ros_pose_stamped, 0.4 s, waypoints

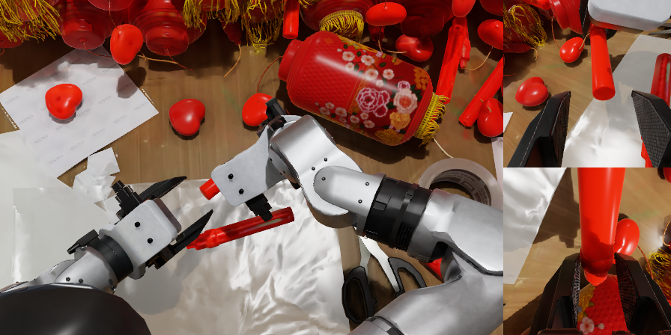R 304 -167 51, 45 7 -89, 79 42 44, 25. L 239 -59 75, 53 -77 -36, -85 -47 -24, 45. Camera 42 -97 751, 31 -5 -95, -18 -98 -1
right_pose: {position: {x: 0.3036, y: -0.1666, z: 0.0506}, orientation: {x: 0.514, y: 0.825, z: 0.155, w: 0.178}}
right_gripper: {position: 0.0246}
left_pose: {position: {x: 0.2393, y: -0.0594, z: 0.0746}, orientation: {x: 0.673, y: -0.478, z: 0.529, w: 0.194}}
left_gripper: {position: 0.0446}

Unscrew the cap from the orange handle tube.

right_pose: {position: {x: 0.3047, y: -0.1658, z: 0.0515}, orientation: {x: 0.513, y: 0.824, z: 0.157, w: 0.179}}
right_gripper: {position: 0.0000}
left_pose: {position: {x: 0.2577, y: -0.0911, z: 0.0606}, orientation: {x: 0.674, y: -0.478, z: 0.530, w: 0.193}}
left_gripper: {position: 0.0401}
